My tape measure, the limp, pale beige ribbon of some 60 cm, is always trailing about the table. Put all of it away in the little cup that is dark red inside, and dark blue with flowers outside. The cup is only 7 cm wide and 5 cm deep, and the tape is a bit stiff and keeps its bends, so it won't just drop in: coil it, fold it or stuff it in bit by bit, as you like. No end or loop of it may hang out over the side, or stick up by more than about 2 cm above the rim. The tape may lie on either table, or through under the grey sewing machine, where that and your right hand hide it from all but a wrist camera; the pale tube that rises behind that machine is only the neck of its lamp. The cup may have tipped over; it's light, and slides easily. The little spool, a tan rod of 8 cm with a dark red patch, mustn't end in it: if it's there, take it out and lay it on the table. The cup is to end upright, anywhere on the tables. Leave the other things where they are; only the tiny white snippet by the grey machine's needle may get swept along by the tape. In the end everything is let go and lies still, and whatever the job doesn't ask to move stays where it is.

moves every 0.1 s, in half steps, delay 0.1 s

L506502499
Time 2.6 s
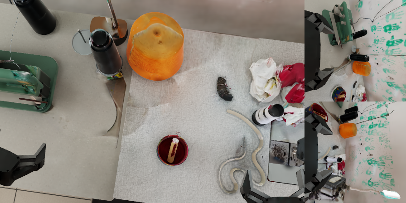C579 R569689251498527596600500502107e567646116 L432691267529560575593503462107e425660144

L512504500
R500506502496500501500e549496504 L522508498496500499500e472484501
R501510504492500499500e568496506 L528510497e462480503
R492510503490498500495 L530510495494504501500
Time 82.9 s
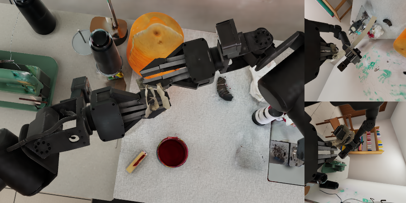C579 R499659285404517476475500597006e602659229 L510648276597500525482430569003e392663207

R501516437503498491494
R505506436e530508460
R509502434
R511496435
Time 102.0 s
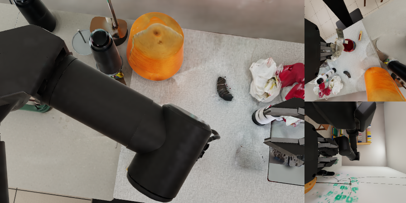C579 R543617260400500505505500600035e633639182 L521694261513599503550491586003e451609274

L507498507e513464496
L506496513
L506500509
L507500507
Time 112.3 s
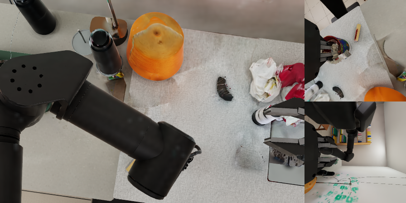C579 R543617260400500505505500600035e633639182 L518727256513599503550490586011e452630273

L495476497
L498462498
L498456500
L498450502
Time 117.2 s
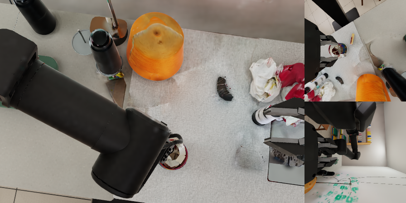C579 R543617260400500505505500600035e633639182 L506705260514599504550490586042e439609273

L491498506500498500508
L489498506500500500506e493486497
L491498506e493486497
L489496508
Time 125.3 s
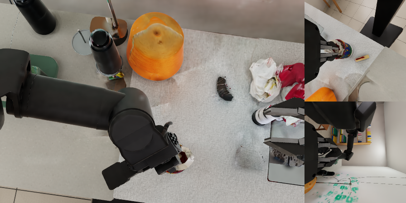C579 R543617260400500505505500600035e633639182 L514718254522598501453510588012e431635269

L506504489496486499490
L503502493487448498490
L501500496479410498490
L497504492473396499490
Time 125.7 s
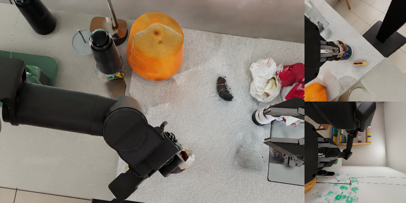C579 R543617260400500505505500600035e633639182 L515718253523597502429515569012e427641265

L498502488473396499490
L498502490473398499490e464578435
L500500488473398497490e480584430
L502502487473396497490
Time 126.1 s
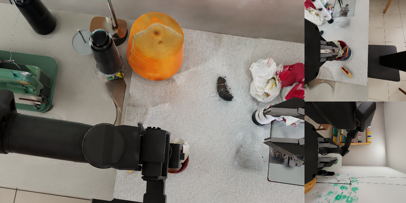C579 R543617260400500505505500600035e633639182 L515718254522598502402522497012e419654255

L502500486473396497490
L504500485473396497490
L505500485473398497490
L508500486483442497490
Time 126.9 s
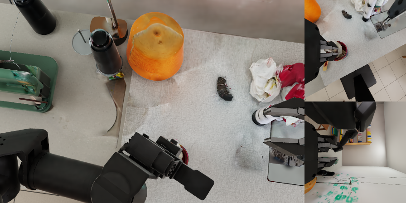C579 R543617260400500505505500600035e633639182 L515718252523597501447513416012e426672243

hold
L504500497
L505500495
L507502493
L507502493
L507504493
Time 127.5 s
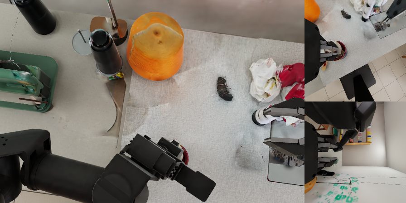C579 R543617260400500505505500600035e633639182 L516718251523597501447513416012e427672242

L507504495
L507504495
L505504495
L504508497
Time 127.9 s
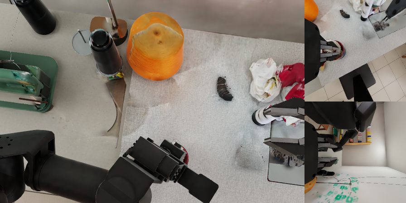C579 R543617260400500505505500600035e633639182 L518719250523597501447513416012e429673243

L502510500e503498506
L500512498e501498504
L500510502
L500510502500500502491
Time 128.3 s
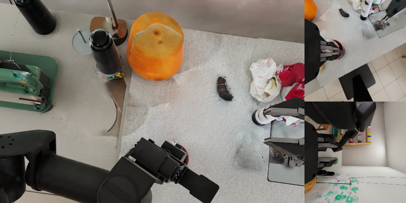C579 R543617260400500505505500600035e633639182 L518720250523597501447513416007e429673243

L500512500
L500512500
L500512498
L500512500
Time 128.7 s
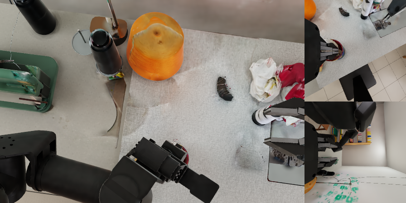C579 R543617260400500505505500600035e633639182 L518722250523597501447513416004e429673242

L500512500
L498512500
L498512498
L498514498
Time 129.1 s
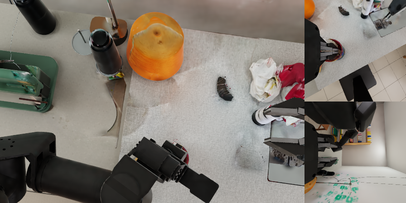C579 R543617260400500505505500600035e633639182 L518724250523597501447513416004e429674241

L498514500
L498514500
L498514498
L498510498
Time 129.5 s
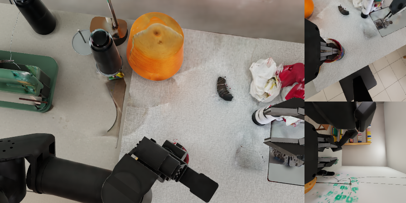C579 R543617260400500505505500600035e633639182 L519726251523597501447514416003e429674241

L498506498
L498504498
L498504498
L498504498
L498504498
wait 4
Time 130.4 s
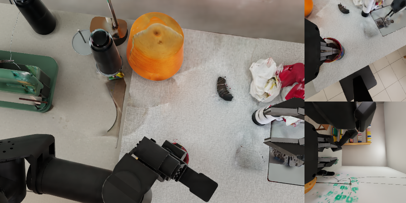C579 R543617260400500505505500600035e633639182 L518727251522597501447513416003e429674240

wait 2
L500504498
L500506498
L500508498
L500510498
L500508498500500500514
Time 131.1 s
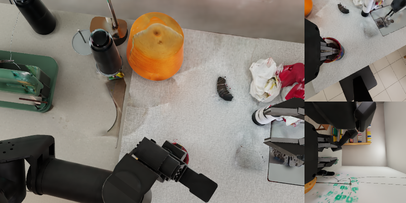C579 R543617260400500505505500600035e633639182 L519728251523597501447514416003e429675240

L500500500500500500509
L500500500500500500506
hold
hold
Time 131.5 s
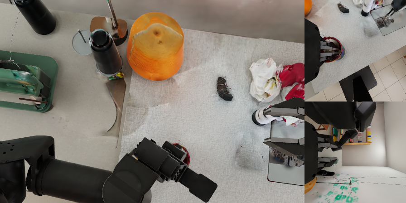C579 R543617260400500505505500600035e633639182 L518728250523597501447514416008e429675239

hold
hold
hold
hold
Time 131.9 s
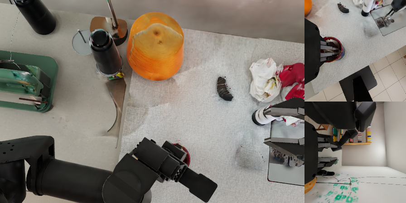C579 R543617260400500505505500600035e633639182 L518728250523597501447514416010e429675239

hold
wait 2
L498488502
L496478503
L495464507
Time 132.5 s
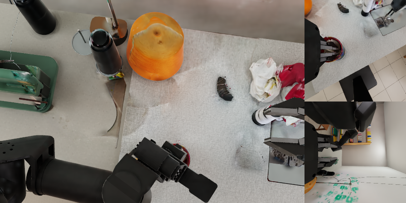C579 R543617260400500505505500600035e633639182 L518726250523597501447513416010e428674240

L493458507
L492444510
L489432508
L485426519502500500509
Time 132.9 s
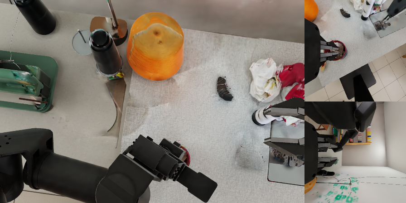C579 R543617260400500505505500600035e633639182 L516718251523597501447513416010e428671244

L480428528502500500509
L481452534504500497510
L485476531502500498506
L484490525500498500508e479478510
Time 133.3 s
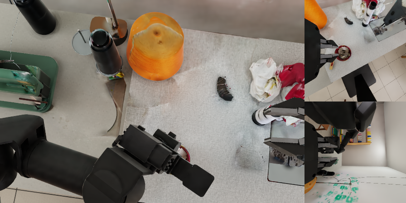C579 R543617260400500505505500600035e633639182 L513707256523597501446514417021e425665249

L484490525500498500506e480476512
L482488527502500500508
L485488529502500500506
L484490527502500500508
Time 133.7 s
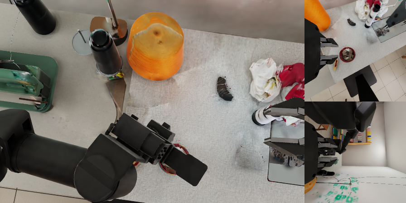C579 R543617260400500505505500600035e633639182 L509705261523597501446513417032e421662250

L484492527502498500506
L482492527500498500508e479478506
L484494525500500498506e479476508
L490490522
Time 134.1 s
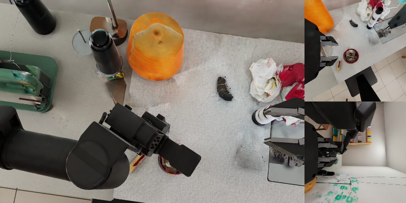C579 R543617260400500505505500600035e633639182 L507705264523597500446513417040e417660250

L491492518502498500506
L491492516500500500505
L489492518
L489494520502498500506
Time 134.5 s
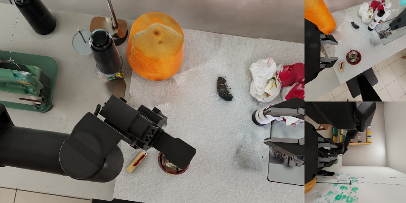C579 R543617260400500505505500600035e633639182 L505704267523597501446513417046e415657250

L491494518502498500505
L491496516e491484506
L492496514e493484507
L492494514500500502505
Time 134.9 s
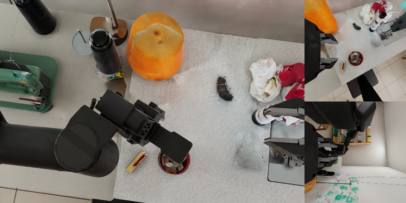C579 R543617260400500505505500600035e633639182 L503703270524597501447514416051e413656250

L494496511500500500505
L492496514
L492496514
L493498509
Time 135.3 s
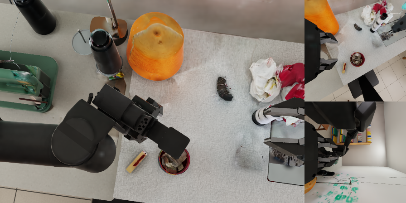C579 R543617260400500505505500600035e633639182 L502702272523597501447514417055e412654251

L495498509
L495498509500500500505
L493498509500500500505
L492496512
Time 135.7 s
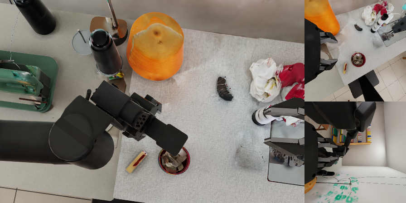C579 R543617260400500505505500600035e633639182 L501702274523597501446514417059e411654250

L494496511
L494496511
L493498509
L495498507
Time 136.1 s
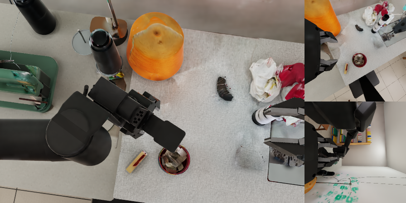C579 R543617260400500505505500600035e633639182 L500701275523597501446514417060e410653250

L499498504
hold
hold
hold
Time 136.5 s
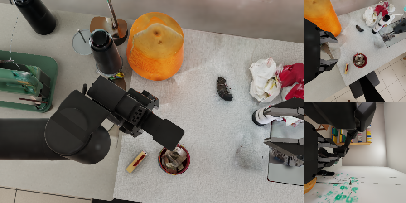C579 R543617260400500505505500600035e633639182 L499701276523597501447514417060e410653250

hold
hold
hold
hold
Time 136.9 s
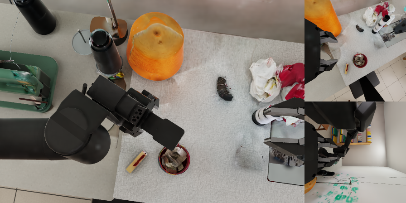C579 R543617260400500505505500600035e633639182 L499701276523597501447514417060e410653250

hold
hold
hold
hold
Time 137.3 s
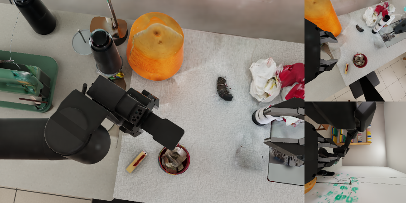C579 R543617260400500505505500600035e633639182 L499701276523597501447514417060e410653250

done
